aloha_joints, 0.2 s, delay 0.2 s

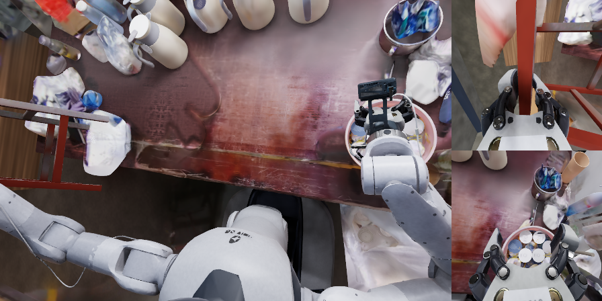R joints -43 -26 55 -120 -35 29 74, 515 -288 240, 78 3 -62, 16 -98 15, 102. L joints 118 4 -166 -70 77 -52 -74, 278 839 610, 27 92 -27, 1 -28 -96, 26. Camera 329 -162 954, 1 36 -93, 12 -93 -36
[2.067, 0.071, -2.898, -1.227, 1.346, -0.907, -1.285, 0.20, -0.750, -0.461, 0.959, -2.098, -0.620, 0.503, 1.287, 0.81]

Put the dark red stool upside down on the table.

[1.890, 0.116, -2.686, -1.237, 1.123, -0.894, -1.279, 0.00, -0.671, -0.508, 0.796, -2.114, -0.710, 0.565, 1.285, 0.80]
